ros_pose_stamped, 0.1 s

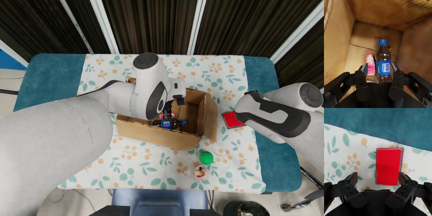R 541 -377 106, 23 5 -97, -94 -25 -24, 85. L 510 -31 140, -8 -23 -97, -99 -7 10, 48. Camera 256 -13 839, 36 2 -93, 4 -100 -1
right_pose: {position: {x: 0.5408, y: -0.3771, z: 0.1062}, orientation: {x: -0.788, y: 0.604, z: -0.076, w: 0.092}}
right_gripper: {position: 0.0850}
left_pose: {position: {x: 0.5097, y: -0.0309, z: 0.1397}, orientation: {x: 0.730, y: -0.673, z: 0.048, w: 0.111}}
left_gripper: {position: 0.0479}

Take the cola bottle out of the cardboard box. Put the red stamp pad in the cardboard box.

right_pose: {position: {x: 0.5400, y: -0.3734, z: 0.1053}, orientation: {x: -0.789, y: 0.603, z: -0.074, w: 0.094}}
left_pose: {position: {x: 0.5061, y: -0.0451, z: 0.1350}, orientation: {x: 0.739, y: -0.659, z: 0.054, w: 0.126}}
left_gripper: {position: 0.0478}
